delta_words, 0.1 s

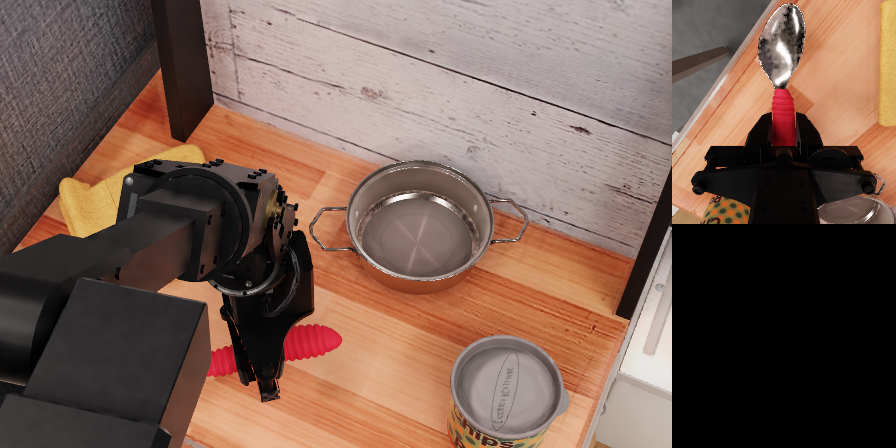R -50 581 312, 0 100 -2, -24 2 97, 21. Camera 620, 0 82 57, 100 0 0

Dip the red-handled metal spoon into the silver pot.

R up 2 away 1 tipaway 1 tipright 1 close 21
